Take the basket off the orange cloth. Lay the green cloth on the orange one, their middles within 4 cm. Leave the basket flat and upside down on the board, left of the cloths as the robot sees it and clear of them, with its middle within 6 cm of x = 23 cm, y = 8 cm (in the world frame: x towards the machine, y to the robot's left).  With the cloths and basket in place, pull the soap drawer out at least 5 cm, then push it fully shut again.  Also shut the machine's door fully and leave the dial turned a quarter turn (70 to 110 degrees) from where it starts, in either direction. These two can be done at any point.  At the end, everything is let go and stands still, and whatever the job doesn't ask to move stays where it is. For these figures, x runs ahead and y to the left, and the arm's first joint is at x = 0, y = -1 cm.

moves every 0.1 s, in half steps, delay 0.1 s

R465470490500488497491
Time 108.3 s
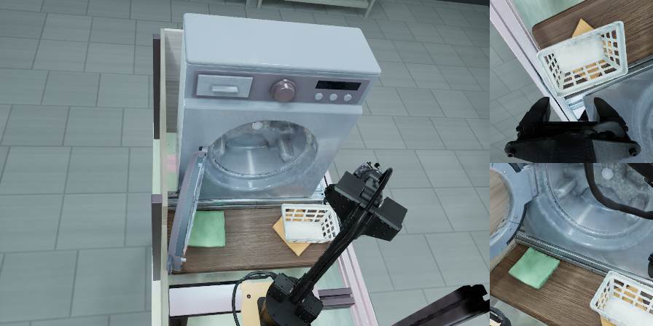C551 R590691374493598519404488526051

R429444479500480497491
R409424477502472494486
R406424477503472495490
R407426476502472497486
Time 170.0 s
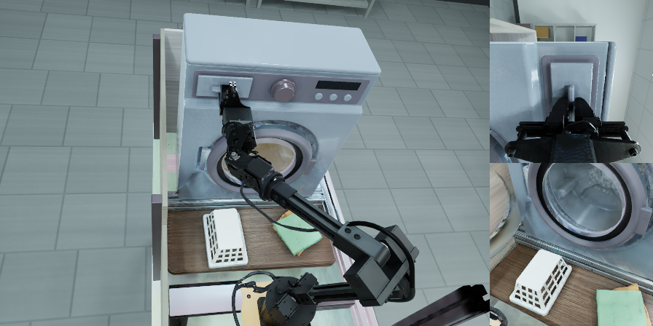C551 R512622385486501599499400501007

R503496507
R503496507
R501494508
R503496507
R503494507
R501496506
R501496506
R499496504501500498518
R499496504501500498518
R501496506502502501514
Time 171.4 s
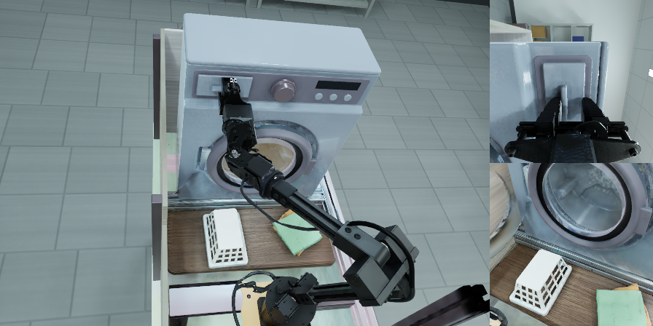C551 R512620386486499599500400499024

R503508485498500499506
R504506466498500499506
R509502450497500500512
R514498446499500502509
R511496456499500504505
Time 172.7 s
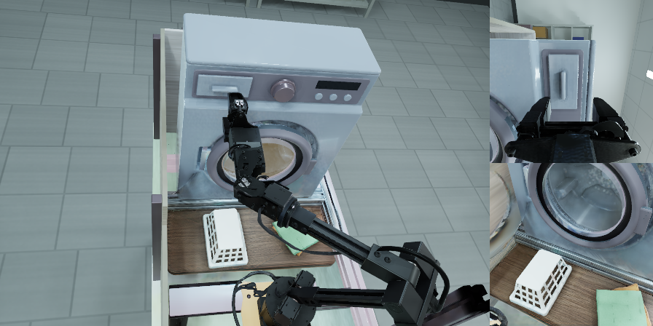C551 R515619371485499599498400499050

R509504484
R509504491
R506506495
R505506496
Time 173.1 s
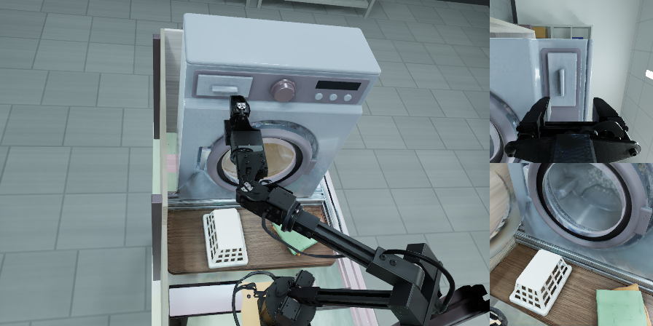C551 R515618369485499599499400499050

R507506497
R507506497
R507506497
R504502498
hold
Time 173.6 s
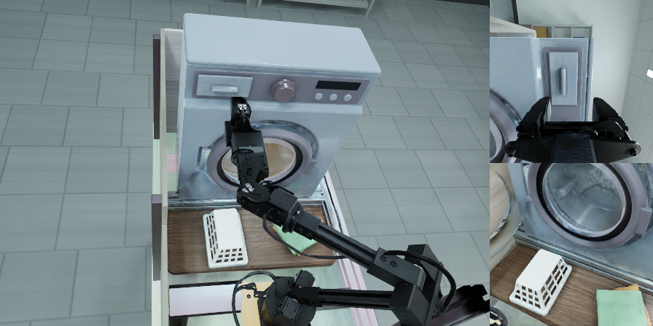C551 R516619369485499599499400499050

hold
hold
hold
hold
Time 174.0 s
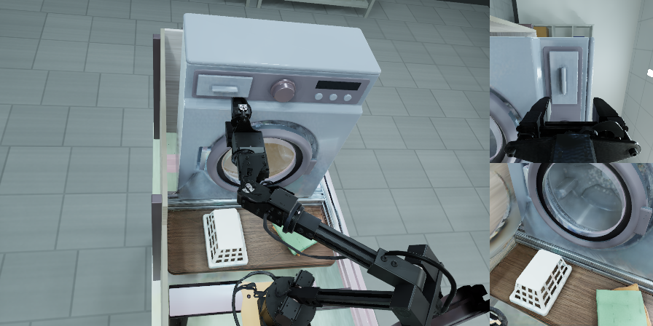C551 R516619369486500599499400500050

hold
hold
hold
hold
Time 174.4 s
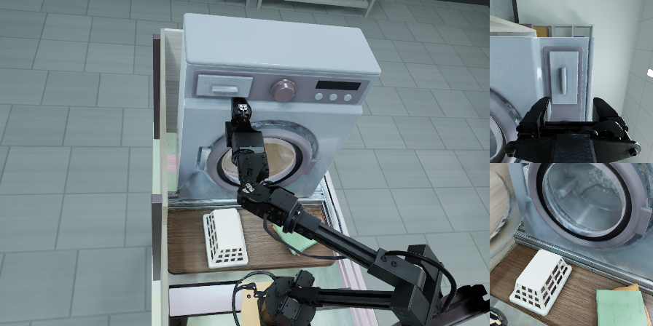C551 R516619369486500599499400500050

hold
hold
hold
hold
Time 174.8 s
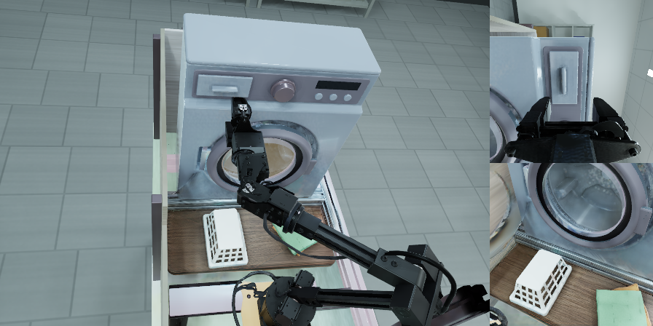C551 R516619369486500599499400500050

done
